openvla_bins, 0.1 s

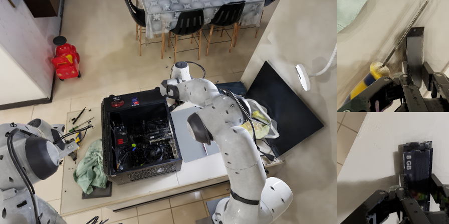R 66 -65 1257, 0 53 84, 69 61 -39, 33. L -565 234 1068, 0 53 85, -73 58 -36, 21. Camera 1041, 0 -53 -85

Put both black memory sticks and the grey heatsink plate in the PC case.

128 126 127 128 127 128 0 128 127 127 129 128 128 0
